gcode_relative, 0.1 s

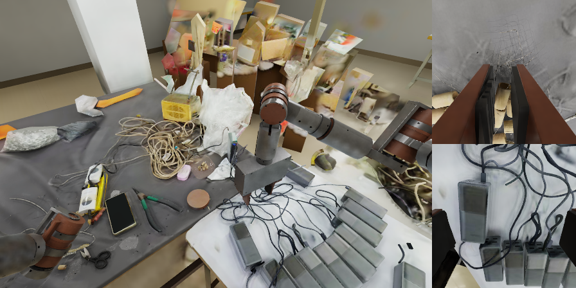R 520 -125 178, -1 0 -100, 44 -90 0, 72. L 384 691 27, 0 0 -100, 93 36 0, 10. Base. Camera 152 0 691, 76 -1 -65, -2 -100 -1

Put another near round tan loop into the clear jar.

T2 G91 G1 X-0.6 Y0.9 Z6.5 A0.2 B0.2 C-0.3 S0.0
